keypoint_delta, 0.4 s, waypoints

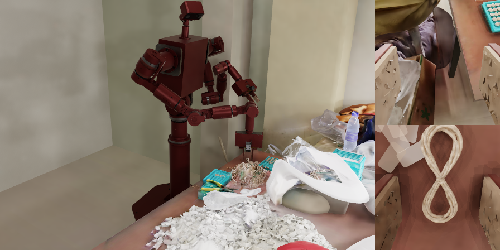R 324 846 1814, 0 100 -1, -98 1 18, 36. L 388 603 2059, 53 64 -56, -73 0 -69, 37. Base. Head -34 57. Camera 863, 0 34 94, 100 0 0

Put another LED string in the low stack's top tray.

R502506499505500499496500501 L500500500503500503497500497 E501500
